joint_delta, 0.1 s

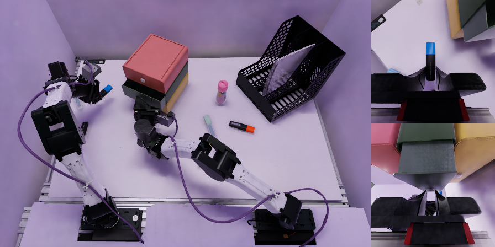R joints 61 158 118 44 62 89, 440 226 117, 100 -1 3, 3 4 -100, 21. L joints 22 121 93 -32 40 47, 487 414 86, 60 -43 -67, -58 -82 0, 26. Camera -171 25 972, 50 2 -86, 1 -100 -1

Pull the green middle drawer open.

R569465443510510511479 L500500500500500500474
